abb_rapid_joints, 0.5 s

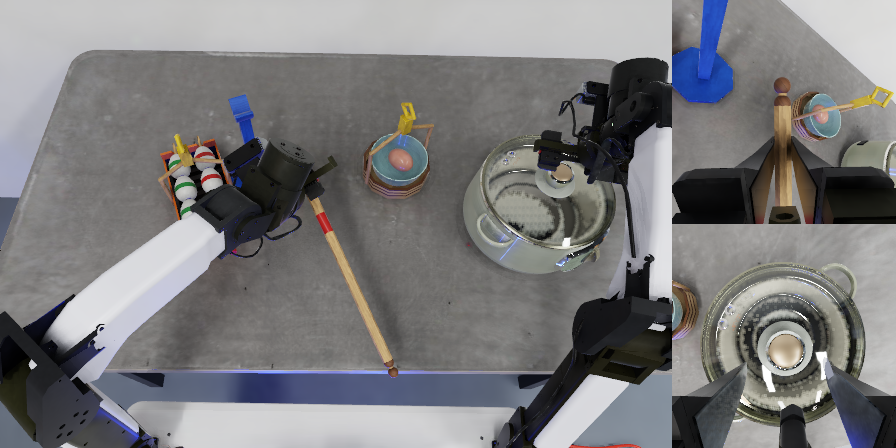R joints -12 110 122 -81 -1 0, 418 -389 222, 30 -6 -95, -21 -98 0, 71. L joints -39 97 85 -32 -15 -60, 400 42 202, 68 -23 -70, 26 -81 52, 15. Camera -6 -1 852, 45 -1 -89, 1 -100 2
T_ROB_R: MoveAbsJ [-11.6,110.1,122.0,-81.3,-1.4,0.0], vmax, fine, tool0;
T_ROB_R: g_MoveTo 71.3;
T_ROB_L: MoveAbsJ [-38.8,96.7,85.0,-32.1,-14.8,-60.0], vmax, fine, tool0;
T_ROB_L: g_MoveTo 14.7;

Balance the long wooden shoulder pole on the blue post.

T_ROB_R: g_MoveTo 71.5;
T_ROB_L: MoveAbsJ [-38.2,95.1,83.9,-31.2,-17.6,-64.2], vmax, fine, tool0;
T_ROB_L: g_MoveTo 0.0;
